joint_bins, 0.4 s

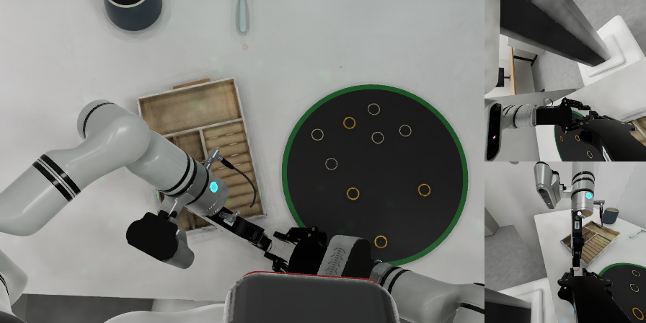R joints 3 96 22 103 16 -21 -182, 159 5 54, 24 66 -71, 94 -34 0, 25. L joints -22 -106 -60 -83 -75 75 -7, 163 30 60, -24 -64 -73, 26 68 -68, 1. Camera 76 50 1067, 20 2 -98, 10 -99 0

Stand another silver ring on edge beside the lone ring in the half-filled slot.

158 115 141 142 148 85 138 98 103 135 136 108 147 141 112 0
